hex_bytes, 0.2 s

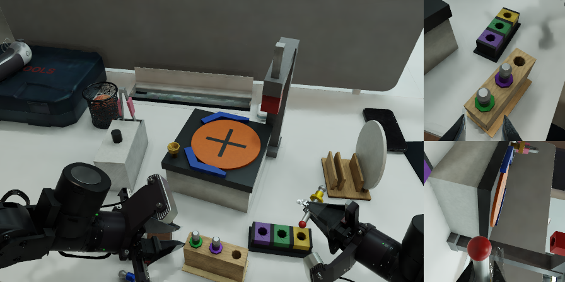R 173 484 328, -64 18 75, -26 -96 1, 9. L -61 492 280, 77 57 27, 34 0 -94, 28. Camera 606, 0 70 72, 100 0 0

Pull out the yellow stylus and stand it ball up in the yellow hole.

7FB7F97FF81080BD13FFF800800800800800800AC5
